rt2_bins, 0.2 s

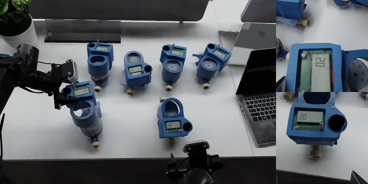R 201 -178 130, 79 17 -59, 20 -98 -2, 88. L 388 193 182, 17 -70 -70, -96 -27 3, 69. Camera -1 0 871, 50 -2 -87, 3 -100 4

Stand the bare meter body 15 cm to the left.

0 128 123 128 128 127 129 0 126 127 125 129 128 128 114
